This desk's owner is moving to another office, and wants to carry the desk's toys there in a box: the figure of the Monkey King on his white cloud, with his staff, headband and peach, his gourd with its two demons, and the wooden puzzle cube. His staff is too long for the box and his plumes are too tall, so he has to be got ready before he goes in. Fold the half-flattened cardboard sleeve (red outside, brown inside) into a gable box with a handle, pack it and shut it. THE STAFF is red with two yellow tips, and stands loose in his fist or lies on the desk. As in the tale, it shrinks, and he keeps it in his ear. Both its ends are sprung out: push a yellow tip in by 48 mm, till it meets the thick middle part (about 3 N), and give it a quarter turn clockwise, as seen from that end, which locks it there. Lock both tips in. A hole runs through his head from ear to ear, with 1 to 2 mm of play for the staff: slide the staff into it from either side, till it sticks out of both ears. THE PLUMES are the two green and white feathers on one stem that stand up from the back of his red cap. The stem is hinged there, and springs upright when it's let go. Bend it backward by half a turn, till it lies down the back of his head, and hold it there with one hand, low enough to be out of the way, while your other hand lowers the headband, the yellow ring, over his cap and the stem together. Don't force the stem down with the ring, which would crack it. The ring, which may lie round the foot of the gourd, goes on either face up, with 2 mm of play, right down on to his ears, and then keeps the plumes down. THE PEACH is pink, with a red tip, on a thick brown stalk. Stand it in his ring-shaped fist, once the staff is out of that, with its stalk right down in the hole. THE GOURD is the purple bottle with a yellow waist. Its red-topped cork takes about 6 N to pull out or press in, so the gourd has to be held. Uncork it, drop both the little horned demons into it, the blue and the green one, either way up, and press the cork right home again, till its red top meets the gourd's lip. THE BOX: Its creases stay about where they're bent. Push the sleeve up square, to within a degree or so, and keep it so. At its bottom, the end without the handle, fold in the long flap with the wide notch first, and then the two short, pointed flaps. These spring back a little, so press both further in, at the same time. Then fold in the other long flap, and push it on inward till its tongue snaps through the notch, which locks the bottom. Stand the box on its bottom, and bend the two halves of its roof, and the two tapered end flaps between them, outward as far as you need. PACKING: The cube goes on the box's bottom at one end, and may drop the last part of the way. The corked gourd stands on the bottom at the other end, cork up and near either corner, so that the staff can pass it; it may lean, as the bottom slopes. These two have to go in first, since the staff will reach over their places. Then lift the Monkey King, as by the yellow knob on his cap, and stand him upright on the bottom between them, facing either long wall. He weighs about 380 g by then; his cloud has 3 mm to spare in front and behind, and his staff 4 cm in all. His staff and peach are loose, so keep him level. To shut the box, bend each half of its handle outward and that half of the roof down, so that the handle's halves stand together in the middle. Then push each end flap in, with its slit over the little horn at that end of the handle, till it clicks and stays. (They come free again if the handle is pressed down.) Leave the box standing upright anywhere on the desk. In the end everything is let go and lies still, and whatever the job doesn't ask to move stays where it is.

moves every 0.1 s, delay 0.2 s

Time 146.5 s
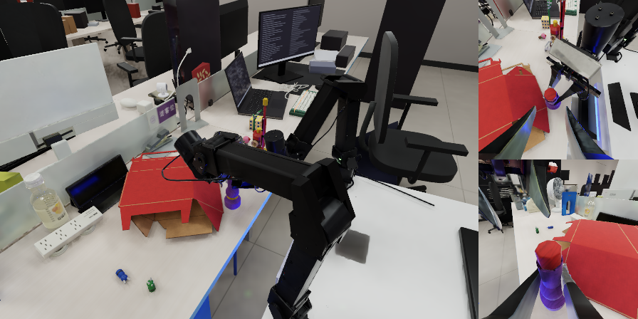C537 R494641407417521449447500585029 L495625402524564572595500468045

L503520522
L501516517
L499510512
L497505506
L497504503
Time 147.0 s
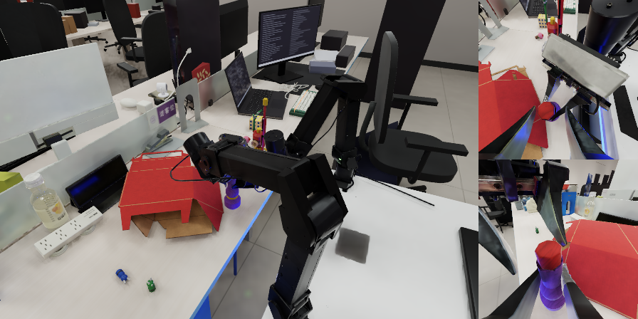C537 R494640407417521449447500585029 L497631409526564572594500467045

L498503501
L498503501
L499502501
hold
hold
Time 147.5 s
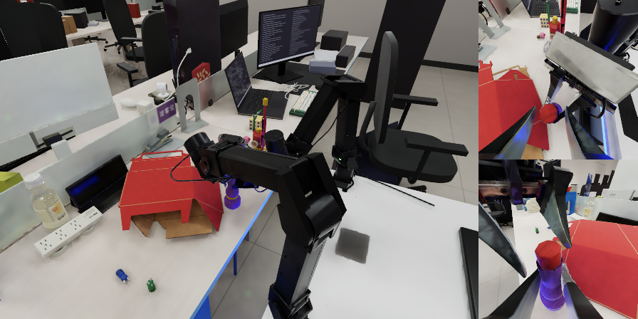C537 R494640407417521449447500585029 L497631410524564572595500468045

hold
L500501500500499500460
L500501500500499500460
L500500500500500500469
L500499500500500500477
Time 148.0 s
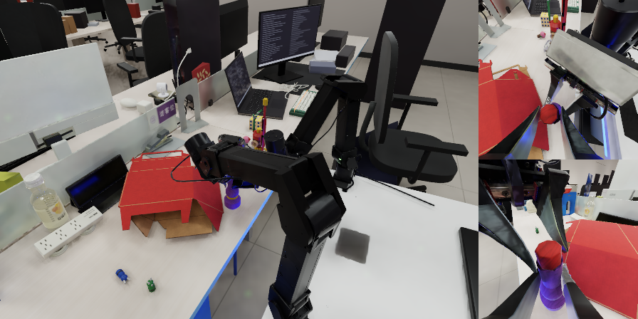C537 R494640407417521449447500585029 L497632410524565572595500469028

L500499500500500500477
L500499500500500500477
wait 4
L500497500
L500494500
L500490500
R501502500 L501486500
R501504501 L501483501
